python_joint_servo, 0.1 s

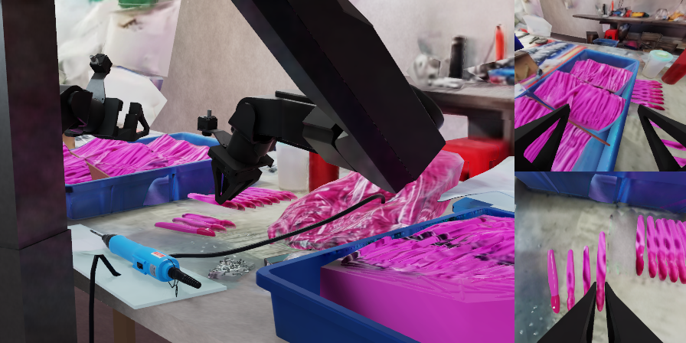R joints -41 19 61 -80 -44 24 61, 435 17 44, 13 47 -87, 96 -28 0, 12. L joints -1 -5 1 114 6 0 -43, 442 225 148, 93 -1 -36, -1 -100 0, 99. Camera -638 -529 342, 89 40 -21, 41 -91 0
right.servo_j([-0.723, 0.328, 1.059, -1.398, -0.766, 0.427, 1.058])
right.gripper.move(0.012)
left.servo_j([-0.026, -0.090, 0.012, 1.981, 0.097, 0.004, -0.756])
left.gripper.move(0.099)

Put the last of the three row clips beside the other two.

right.servo_j([-0.715, 0.333, 1.068, -1.377, -0.745, 0.432, 1.037])
right.gripper.move(0.000)
